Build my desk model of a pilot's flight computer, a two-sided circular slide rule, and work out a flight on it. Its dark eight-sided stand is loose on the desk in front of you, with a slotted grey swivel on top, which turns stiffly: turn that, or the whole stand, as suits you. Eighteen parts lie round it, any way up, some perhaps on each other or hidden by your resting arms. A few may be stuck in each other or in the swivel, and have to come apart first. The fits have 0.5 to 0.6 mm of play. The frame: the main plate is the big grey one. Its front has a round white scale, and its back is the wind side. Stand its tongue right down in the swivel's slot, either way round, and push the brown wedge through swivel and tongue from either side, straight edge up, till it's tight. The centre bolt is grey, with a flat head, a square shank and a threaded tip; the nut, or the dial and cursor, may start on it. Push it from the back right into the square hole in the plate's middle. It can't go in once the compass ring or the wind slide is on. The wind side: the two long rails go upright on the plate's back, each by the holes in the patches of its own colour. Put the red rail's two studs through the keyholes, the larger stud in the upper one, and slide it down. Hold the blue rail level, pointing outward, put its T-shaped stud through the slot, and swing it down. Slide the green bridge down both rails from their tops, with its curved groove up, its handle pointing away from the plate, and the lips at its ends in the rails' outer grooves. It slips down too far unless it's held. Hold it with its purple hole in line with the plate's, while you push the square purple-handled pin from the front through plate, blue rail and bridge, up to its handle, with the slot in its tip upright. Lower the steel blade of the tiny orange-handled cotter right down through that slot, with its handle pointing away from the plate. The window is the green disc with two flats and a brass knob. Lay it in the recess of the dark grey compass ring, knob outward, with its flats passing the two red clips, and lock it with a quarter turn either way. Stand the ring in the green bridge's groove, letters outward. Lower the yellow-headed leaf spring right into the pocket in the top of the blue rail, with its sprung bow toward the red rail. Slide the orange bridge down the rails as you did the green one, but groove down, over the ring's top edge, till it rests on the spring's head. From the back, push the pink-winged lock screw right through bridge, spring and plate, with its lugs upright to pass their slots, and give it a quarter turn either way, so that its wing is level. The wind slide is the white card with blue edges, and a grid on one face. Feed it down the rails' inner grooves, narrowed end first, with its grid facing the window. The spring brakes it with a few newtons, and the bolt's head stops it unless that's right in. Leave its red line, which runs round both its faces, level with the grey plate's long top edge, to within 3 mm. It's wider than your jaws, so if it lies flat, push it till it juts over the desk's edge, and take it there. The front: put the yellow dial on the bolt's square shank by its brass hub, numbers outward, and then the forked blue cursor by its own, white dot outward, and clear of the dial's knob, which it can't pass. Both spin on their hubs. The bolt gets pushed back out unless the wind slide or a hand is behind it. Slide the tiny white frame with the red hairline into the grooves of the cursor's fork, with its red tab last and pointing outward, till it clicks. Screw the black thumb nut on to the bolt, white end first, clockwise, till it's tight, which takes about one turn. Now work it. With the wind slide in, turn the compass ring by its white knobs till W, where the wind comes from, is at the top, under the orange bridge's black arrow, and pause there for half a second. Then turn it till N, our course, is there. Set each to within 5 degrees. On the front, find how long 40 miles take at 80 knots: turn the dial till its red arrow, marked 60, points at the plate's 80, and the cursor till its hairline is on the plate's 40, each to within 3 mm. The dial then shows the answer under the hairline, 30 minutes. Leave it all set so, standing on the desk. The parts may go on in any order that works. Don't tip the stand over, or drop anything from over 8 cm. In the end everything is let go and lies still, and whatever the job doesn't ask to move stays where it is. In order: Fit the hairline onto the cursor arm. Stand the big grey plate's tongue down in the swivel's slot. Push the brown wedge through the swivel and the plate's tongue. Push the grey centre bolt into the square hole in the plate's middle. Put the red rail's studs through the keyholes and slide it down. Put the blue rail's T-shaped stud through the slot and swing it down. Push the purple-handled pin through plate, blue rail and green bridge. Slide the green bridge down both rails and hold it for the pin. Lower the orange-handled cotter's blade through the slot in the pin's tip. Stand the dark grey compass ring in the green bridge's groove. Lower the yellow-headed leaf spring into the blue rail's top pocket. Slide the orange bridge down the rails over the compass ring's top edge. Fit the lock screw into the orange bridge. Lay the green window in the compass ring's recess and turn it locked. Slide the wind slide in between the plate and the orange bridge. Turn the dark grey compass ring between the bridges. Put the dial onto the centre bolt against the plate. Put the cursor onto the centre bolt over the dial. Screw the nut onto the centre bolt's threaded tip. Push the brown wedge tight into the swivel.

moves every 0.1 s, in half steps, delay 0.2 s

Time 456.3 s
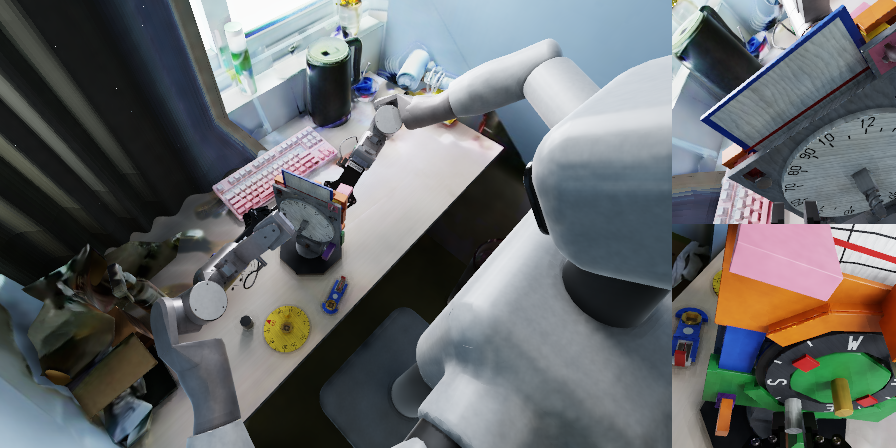C559 R492677362445546430417468545012e590599390 L470653351538535586564557448014e470643217

R492504503517502530490
R492502503515502530490
R491500505515500532490e524534496
R491500505515500532490e524538496
R491500505515502532490
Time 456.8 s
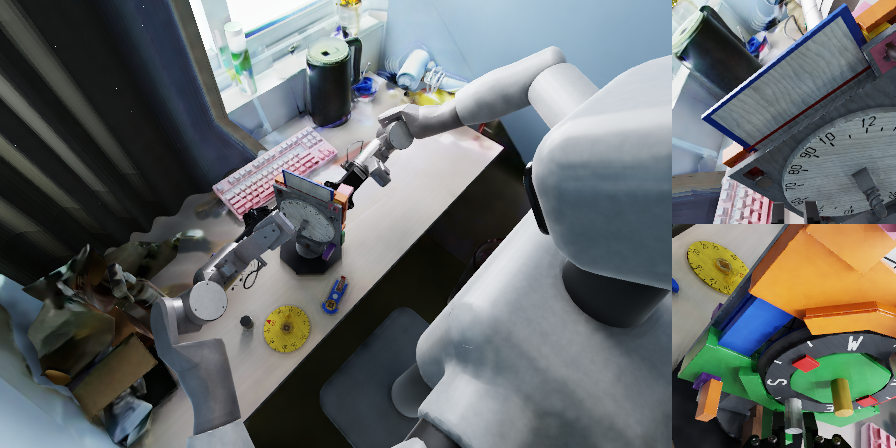C559 R489678363432538437431438538012e595604390 L470653351538535586564557448014e470643217

R491500505515502532490
R491500505515502530490
R497500505507502517490
R497500505507502517490
R495498505511500523490
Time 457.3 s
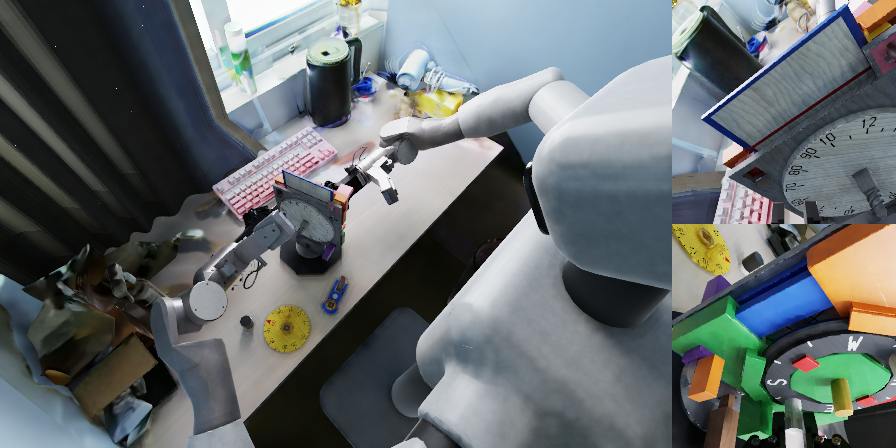C559 R487677365423526442451417528012e599612389 L470653351538535586564557448014e470643217

R494498503509500519490
R494498503509502517490
R494498503511502519490
R494498503511500521490
R494498503506500513490
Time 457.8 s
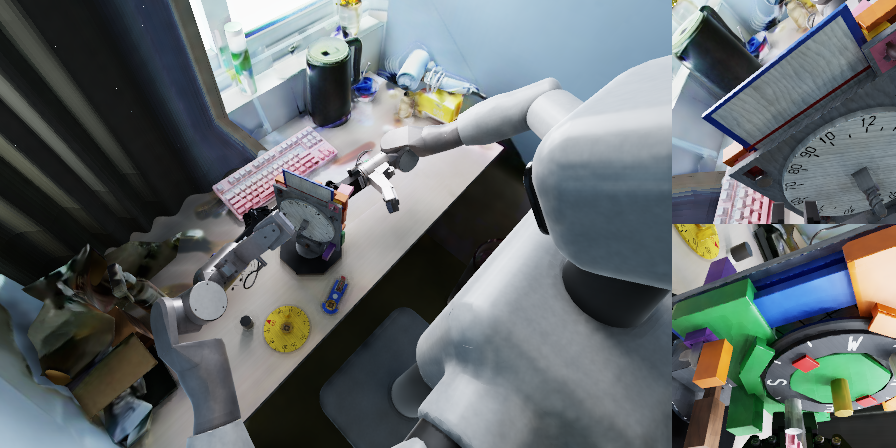C559 R485677366418517445467408520012e599616387 L470653351538535586564557448014e470643217

R494498503506500513490
R494496503509500519490
R494496503509502519490
R496498501506500511490
R496496503509500517490
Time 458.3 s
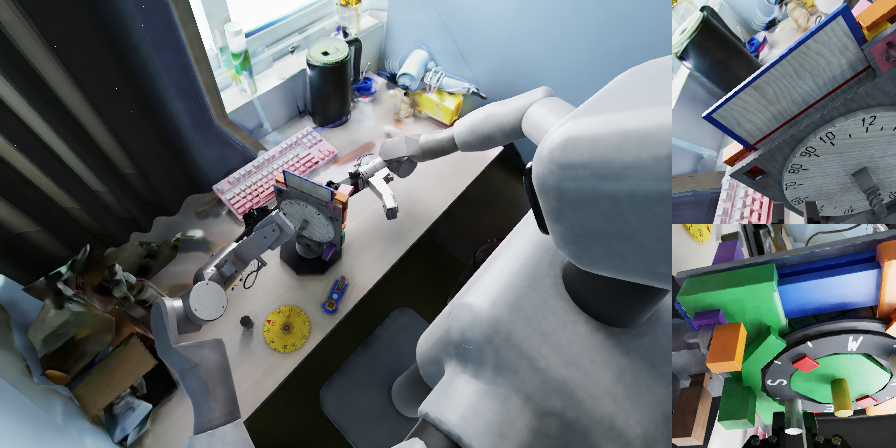C559 R484676367416508446483402512012e597620386 L470653351538535586564557448014e470643217

R492494503514500526490
R494496503511502521490
R496498501506502513490
R498500500503500506490
hold
